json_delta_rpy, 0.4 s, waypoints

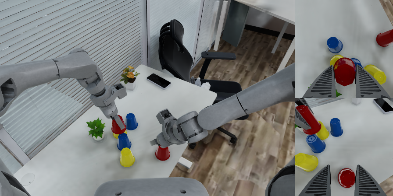R 465 -50 112, 44 24 -86, 48 -88 0, 72. L 551 137 135, 12 -18 -98, -83 -55 0, 59. Camera -56 3 899, 71 -1 -71, -2 -100 -2

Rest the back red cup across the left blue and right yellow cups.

{"right": {"position": {"x": -5.0, "y": -9.2, "z": -1.5}, "rotation": {"roll": -0.1, "pitch": 0.0, "yaw": 0.5}}, "left": {"position": {"x": -2.1, "y": -5.7, "z": -4.9}, "rotation": {"roll": -0.5, "pitch": -0.1, "yaw": 0.5}, "grip": 0.47}}
